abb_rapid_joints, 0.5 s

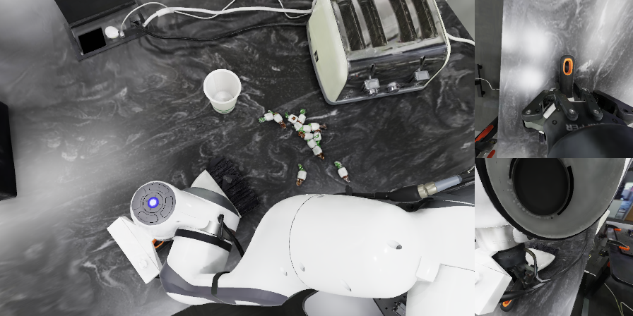R joints 34 45 8 -99 -2 146 123, 497 457 28, -2 10 -99, 99 13 -1, 42. Camera 375 353 955, 20 -12 -97, -52 -86 0
MoveAbsJ [33.6,45.0,8.5,-98.9,-2.4,146.4,122.9], vmax, fine, tool0;
g_MoveTo 42.3;

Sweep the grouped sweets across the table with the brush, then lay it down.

MoveAbsJ [34.8,46.9,7.6,-96.8,-2.8,146.2,124.5], vmax, fine, tool0;
g_MoveTo 64.9;
